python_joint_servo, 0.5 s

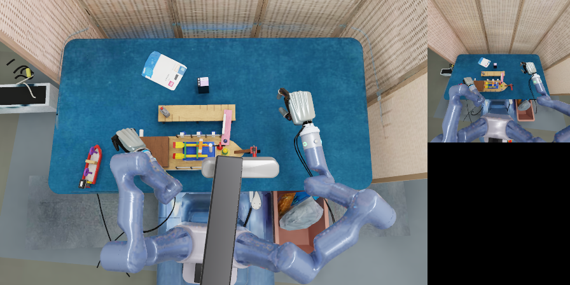R joints 56 -46 2 -115 -41 65 -13, 500 -201 330, 19 65 -74, 88 23 42, 28, tips -33 84 130, -32 134 132, -28 83 92, -42 84 79, -72 98 93. L joints -88 -96 4 -104 -45 106 53, 348 364 146, -19 37 -91, 89 46 0, 0, tips 14 90 118, 11 114 118, 15 85 84, 29 85 71, 58 99 87. Camera 167 9 1422, 17 1 -99, 6 -100 0
right.servo_j([0.979, -0.801, 0.038, -2.000, -0.713, 1.140, -0.225])
right.gripper.move(0.028)
right.move_thumb(-0.033, 0.084, 0.130)
right.move_index(-0.032, 0.134, 0.132)
right.move_middle(-0.028, 0.083, 0.092)
right.move_ring(-0.042, 0.084, 0.079)
right.move_little(-0.072, 0.098, 0.093)
left.servo_j([-1.544, -1.680, 0.072, -1.822, -0.789, 1.857, 0.920])
left.gripper.move(0.000)
left.move_thumb(0.014, 0.090, 0.118)
left.move_index(0.011, 0.114, 0.118)
left.move_middle(0.015, 0.085, 0.084)
left.move_ring(0.029, 0.085, 0.071)
left.move_little(0.058, 0.099, 0.087)

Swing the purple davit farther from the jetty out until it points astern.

right.gripper.move(0.033)
right.move_thumb(-0.033, 0.085, 0.129)
right.move_index(-0.032, 0.133, 0.132)
right.move_little(-0.072, 0.097, 0.093)
left.servo_j([-1.551, -1.668, 0.036, -1.734, -0.900, 1.822, 0.958])
